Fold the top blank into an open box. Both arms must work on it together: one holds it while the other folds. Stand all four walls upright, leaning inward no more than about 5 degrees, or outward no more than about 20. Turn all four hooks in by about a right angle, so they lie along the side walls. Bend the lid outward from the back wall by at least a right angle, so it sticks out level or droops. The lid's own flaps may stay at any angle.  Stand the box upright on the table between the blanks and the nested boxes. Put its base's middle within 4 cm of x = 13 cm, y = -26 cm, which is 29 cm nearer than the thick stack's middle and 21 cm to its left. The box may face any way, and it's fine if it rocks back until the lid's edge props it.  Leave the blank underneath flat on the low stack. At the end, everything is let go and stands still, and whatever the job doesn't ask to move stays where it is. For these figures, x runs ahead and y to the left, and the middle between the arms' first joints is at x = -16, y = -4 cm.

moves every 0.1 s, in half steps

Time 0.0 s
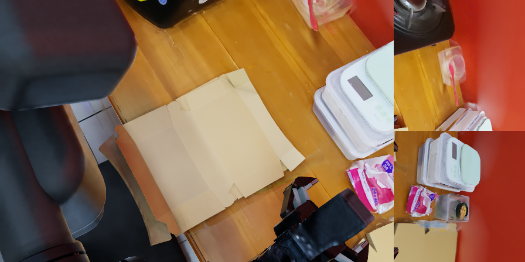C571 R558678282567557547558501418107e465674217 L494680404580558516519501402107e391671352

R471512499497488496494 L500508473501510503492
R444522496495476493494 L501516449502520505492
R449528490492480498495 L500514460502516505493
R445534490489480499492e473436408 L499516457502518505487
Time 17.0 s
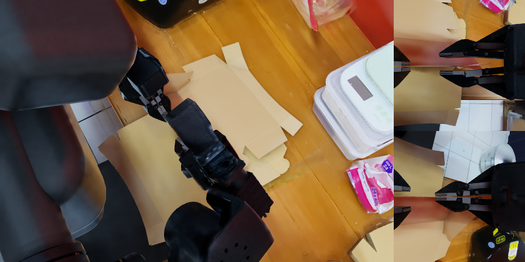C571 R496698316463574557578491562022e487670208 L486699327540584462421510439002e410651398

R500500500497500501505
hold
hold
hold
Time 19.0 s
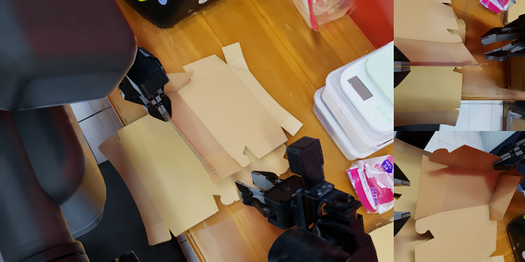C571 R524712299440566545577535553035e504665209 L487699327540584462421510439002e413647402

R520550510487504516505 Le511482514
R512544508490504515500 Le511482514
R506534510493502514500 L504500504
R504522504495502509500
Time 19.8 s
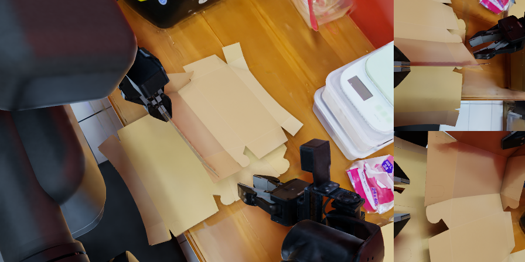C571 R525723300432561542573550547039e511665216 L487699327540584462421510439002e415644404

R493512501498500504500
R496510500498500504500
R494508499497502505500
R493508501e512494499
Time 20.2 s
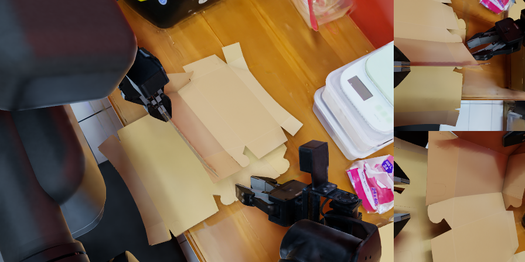C571 R524725301431559542572552546039e511665217 L487699327540584462421510439002e415643405

R494508499e513492497 Le508484511
R500506496 Le506484510
hold
hold
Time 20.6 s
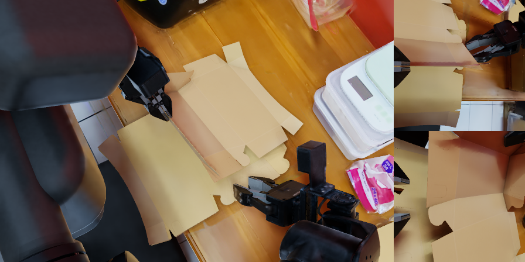C571 R524726301431559541572552546039e512665216 L487699328540584462421510439002e416642406

hold
hold
hold
hold
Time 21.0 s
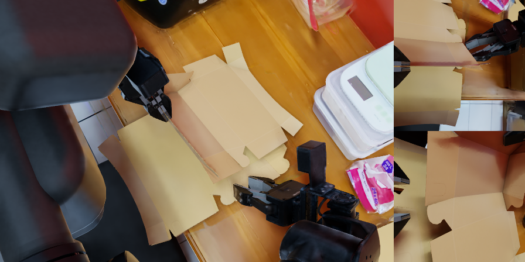C571 R524726301431559541572552546039e512665216 L487699327540584462421510439002e417642406

hold
hold
R480502521497500501500
R459504542
R461498541
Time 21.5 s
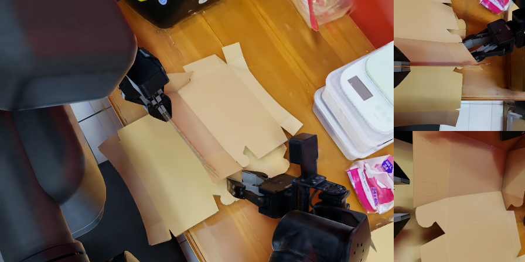C571 R520727305431559541572553544039e511666218 L487699327540584462421510439002e417642406

R488486519
R509476505
R513464509
R514462516
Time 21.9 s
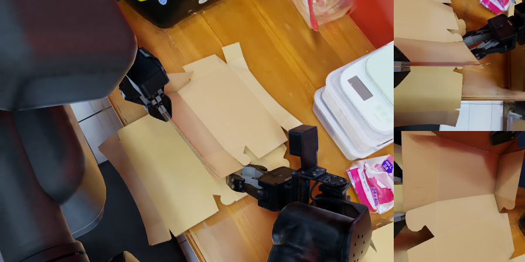C571 R520722307430559540572554544039e512666220 L487699327540584462421510439002e417642406

R507464526
R503466533
R495472536
R490480538
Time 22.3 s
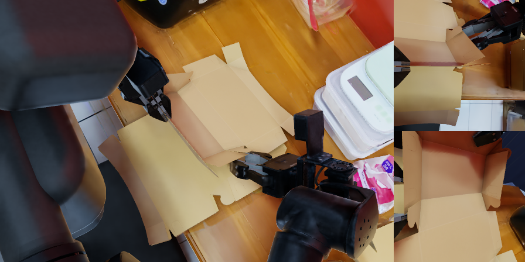C571 R521717312431560541572554544039e514665223 L486699327539584462421510439002e417642406

R488488532
R488492528
R495496515e508496506
R496498507e507496499
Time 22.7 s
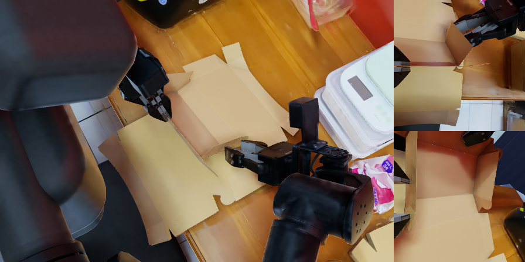C571 R519716317430559541572553545040e515665225 L486699327540584462421510439002e417642406

R508494471503500499494
R515488443505498498494
R516490437504498497495
R497482440504498497486
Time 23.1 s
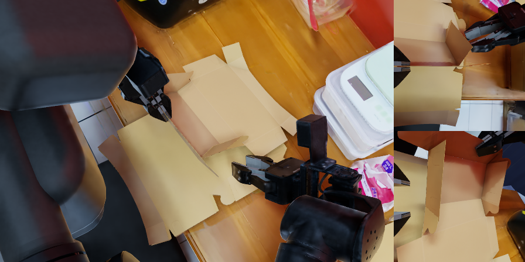C571 R522714307431559542572551547032e515663217 L487699327540584462421510439002e417642406

R481474439506496496487
R479476440506496496491
R473476442504498497486
R467472441504498497487
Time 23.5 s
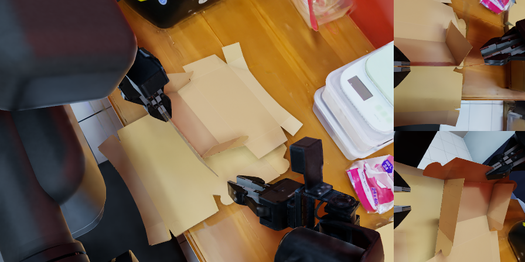C571 R518708296431559543572548550015e511659204 L487699327540584462421510439002e417642406

R469474446505498498491
R455476461505496498488
R438474473506496496490e478472451
R447478485e484478465
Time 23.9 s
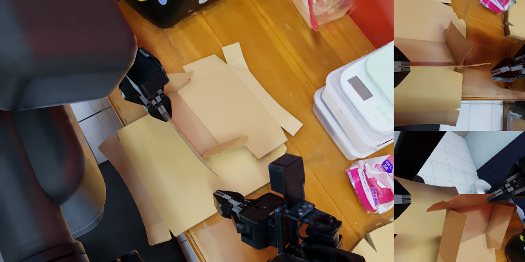C571 R509703289432558544572544553000e507655195 L487699327540584462421510439002e417642406

R464494513503496499500
R471504548504496497500
R495500554
R528494541
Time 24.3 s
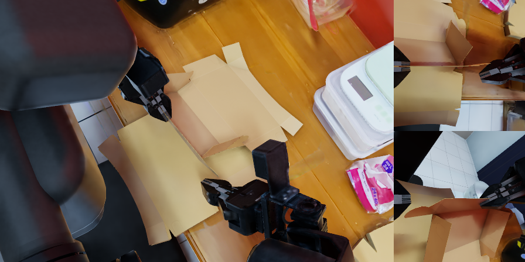C571 R506703296431558543571543556000e507658199 L487699327540584462421510439002e417642406

R541494539
R529492539
R514492530
R508496524
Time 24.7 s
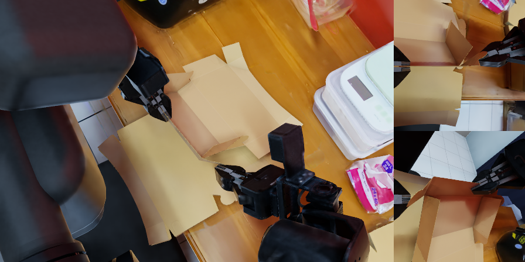C571 R511703302432559544572542555000e511660205 L487699327540584462421510439002e417642406

R503496526
R501496525
R500496518
R500498513
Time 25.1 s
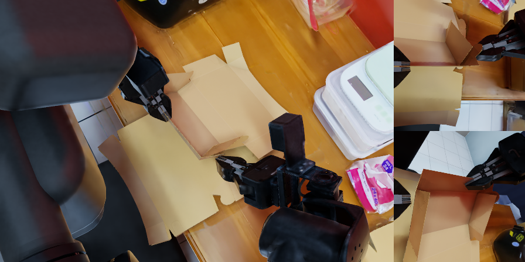C571 R511702306432559544572542555000e512661208 L487699327540584462421510439002e417642406

R497498514
R497496514
R496496512
R497498510
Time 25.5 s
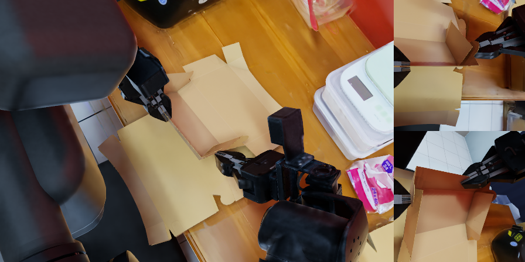C571 R511702308432559544572542555000e512662210 L487699327540584462421510439002e417642406

R496498512
R498498508
R498500504
hold
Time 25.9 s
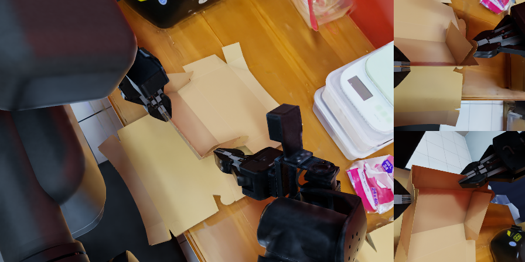C571 R510702309432559544572542556000e512662211 L487699327540584462421510439002e417642406

hold
R507500490494514504500
R517500480488526505500
R524498474487532507500
R526500475487534507500
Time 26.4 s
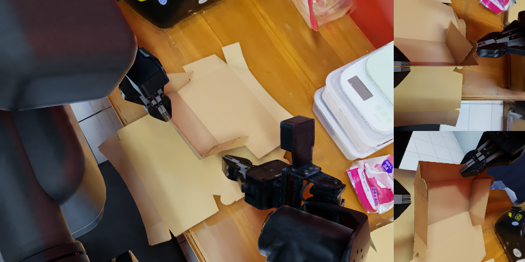C571 R515702305438560551579549538000e509663209 L487699327540584462421510439002e417642406

R530506486486536506514
R531510496487536507506
R532510507490536506507
R535512511489538508500
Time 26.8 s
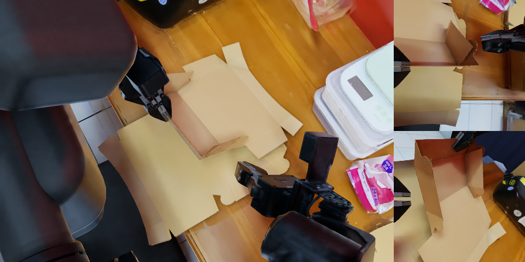C571 R522705304451563559583555511006e505666210 L487699327540584462421510439002e417642406

R532512516489538508508
R533512519490538506507
R532512521492538507511
R531514522493538510508
